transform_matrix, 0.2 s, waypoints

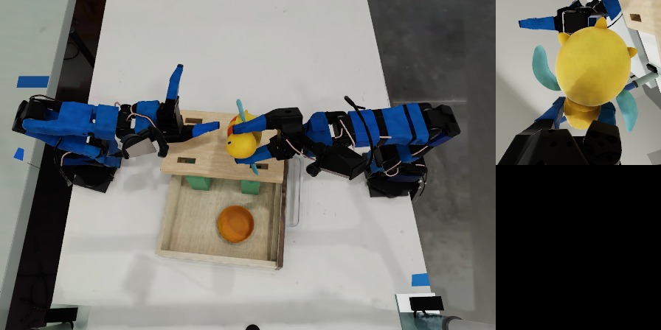R -46 -9 236, -14 99 4, -53 -4 -85, 41. L 24 48 193, 8 -100 3, -52 -7 -85, 99. Camera -252 -31 635, 39 2 -92, 4 -100 -1
right matrix: 0.835 -0.533 -0.138 -0.046 0.136 -0.043 0.990 -0.009 -0.533 -0.845 0.036 0.236; gripper: 0.041
left matrix: -0.848 -0.524 0.079 0.024 -0.049 -0.071 -0.996 0.048 0.528 -0.849 0.035 0.193; gripper: 0.099

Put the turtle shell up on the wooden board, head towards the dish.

right matrix: 0.844 -0.529 -0.090 -0.025 0.136 0.048 0.989 -0.005 -0.519 -0.847 0.113 0.246; gripper: 0.024
left gripper: 0.100
